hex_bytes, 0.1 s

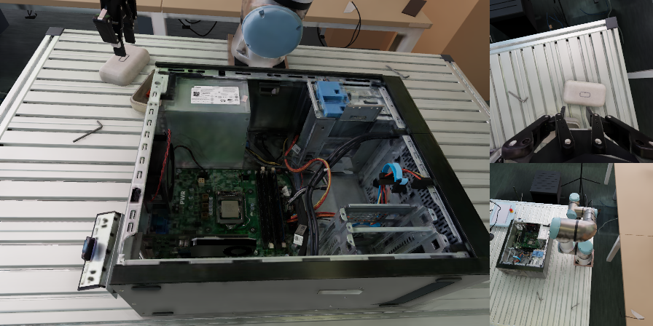R -227 396 606, 0 100 0, 17 0 99, 49. Camera 484, 8 80 60, 99 -10 0

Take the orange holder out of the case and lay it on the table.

6F776F8627FD80484D731
